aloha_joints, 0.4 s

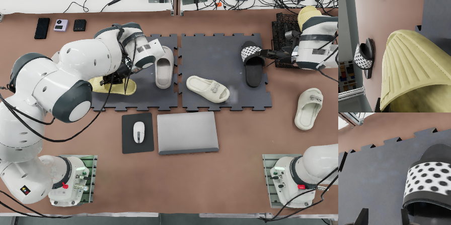R joints -7 4 15 -141 100 152 -84, 550 -409 171, 51 54 -67, 14 -82 -55, 41. L joints -45 40 8 -97 26 79 -58, 420 374 140, -29 86 -42, -1 -44 -90, 4. Camera -44 24 1036, 32 2 -95, 0 -100 -2
[-0.783, 0.699, 0.135, -1.702, 0.458, 1.380, -1.017, 0.04, -0.125, 0.075, 0.259, -2.460, 1.749, 2.657, -1.462, 0.47]

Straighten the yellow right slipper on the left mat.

[-0.785, 0.685, 0.137, -1.694, 0.477, 1.343, -0.977, 0.00, -0.125, 0.071, 0.258, -2.464, 1.748, 2.658, -1.462, 0.47]
